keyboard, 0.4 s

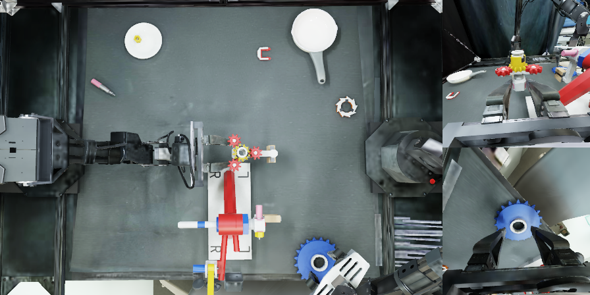R 245 797 -249, 0 100 0, -70 0 -71, 57. L 31 728 28, 100 -1 0, 0 0 -100, 28. Camera 832, -1 100 6, 100 1 0

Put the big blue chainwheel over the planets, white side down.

R> f6 L> x28
